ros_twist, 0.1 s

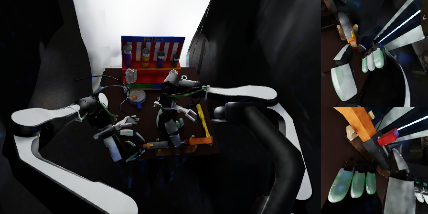R 263 -49 50, -90 33 -27, -29 0 96, 29, tips 45 99 68, 47 45 73, 21 76 6, 35 73 -11, 48 72 -25. L 268 78 47, 17 -72 -67, -95 7 -31, 13, tips 31 -90 71, 31 -50 73, 20 -73 13, 36 -71 1, 49 -73 -16. Camera -34 159 800, 52 -20 -83, -16 -98 13

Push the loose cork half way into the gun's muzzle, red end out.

right_twist: {linear: {x: 0.000, y: -0.003, z: -0.001}, angular: {x: 0.00, y: 0.00, z: 0.00}}
right_gripper: {position: 0.000}
right_thumb: {thumb_x: 0.000, thumb_y: 0.000, thumb_z: 0.000}
right_index: {index_x: 0.000, index_y: 0.000, index_z: 0.000}
right_middle: {middle_x: 0.000, middle_y: 0.000, middle_z: 0.000}
right_ring: {ring_x: 0.000, ring_y: 0.000, ring_z: 0.000}
right_little: {little_x: 0.000, little_y: 0.000, little_z: 0.000}
left_twist: {linear: {x: -0.006, y: -0.018, z: 0.010}, angular: {x: 0.31, y: 0.00, z: 0.15}}
left_gripper: {position: 0.000}
left_thumb: {thumb_x: 0.000, thumb_y: 0.000, thumb_z: 0.000}
left_index: {index_x: 0.000, index_y: 0.000, index_z: 0.000}
left_middle: {middle_x: 0.000, middle_y: 0.000, middle_z: 0.000}
left_ring: {ring_x: 0.000, ring_y: 0.000, ring_z: 0.000}
left_little: {little_x: 0.000, little_y: 0.000, little_z: 0.000}
